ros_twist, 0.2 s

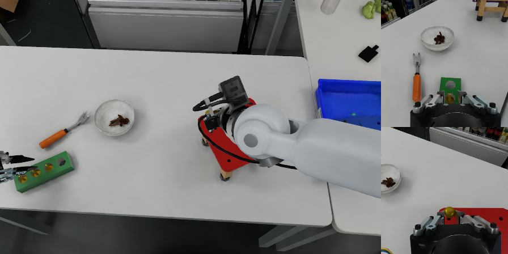R 569 -7 182, 51 28 -81, 50 -87 1, 22. L 431 469 92, 41 -58 -71, -82 -57 -1, 25. Camera 167 14 896, 45 3 -89, 7 -100 0

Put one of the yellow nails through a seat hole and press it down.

right_twist: {linear: {x: -0.001, y: 0.002, z: 0.001}, angular: {x: 0.00, y: 0.00, z: 0.00}}
right_gripper: {position: 0.000}
left_twist: {linear: {x: 0.005, y: -0.010, z: -0.027}, angular: {x: 0.00, y: 0.00, z: 0.00}}
left_gripper: {position: 0.026}
